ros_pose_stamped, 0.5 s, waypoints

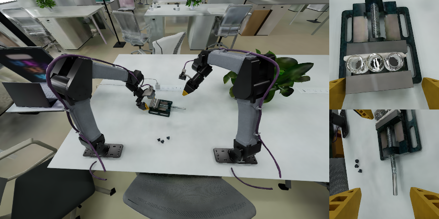R 325 -97 131, -41 62 -67, 72 -24 -65, 59. L 311 125 44, -18 -61 -78, -97 26 2, 92. Camera -79 2 554, 55 4 -83, 4 -100 -2
right_pose: {position: {x: 0.3253, y: -0.0975, z: 0.1313}, orientation: {x: -0.787, y: -0.467, z: 0.020, w: 0.403}}
right_gripper: {position: 0.0586}
left_pose: {position: {x: 0.3109, y: 0.1248, z: 0.0444}, orientation: {x: 0.575, y: -0.746, z: 0.198, w: 0.270}}
left_gripper: {position: 0.0924}

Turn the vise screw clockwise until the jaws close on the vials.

right_pose: {position: {x: 0.3183, y: -0.1008, z: 0.1287}, orientation: {x: -0.803, y: -0.463, z: 0.033, w: 0.373}}
right_gripper: {position: 0.0596}
left_pose: {position: {x: 0.3263, y: 0.1362, z: 0.1116}, orientation: {x: 0.582, y: -0.736, z: 0.228, w: 0.261}}
left_gripper: {position: 0.0930}
